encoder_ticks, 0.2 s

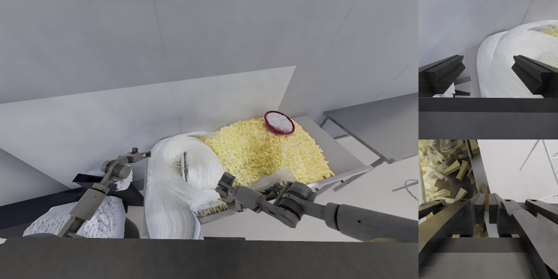R joints 136 -113 -108 -14 -19 76 142, 414 -205 68, 9 -46 -88, -100 -5 -7, 6. L joints 77 97 -98 -81 12 45 -17, 698 467 258, 74 -1 -68, 0 -100 1, 74. Torso joints 235. Base. Camera 109 3 1048, 67 1 -74, 1 -100 0
3595,763,822,1890,1827,2909,3664,6,2926,3150,936,1127,2184,2557,1851,74,235,0,0,2048

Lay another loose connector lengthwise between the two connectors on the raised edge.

3554,773,815,1798,1815,2945,3618,16,2926,3150,936,1127,2184,2557,1851,74,235,0,0,2048
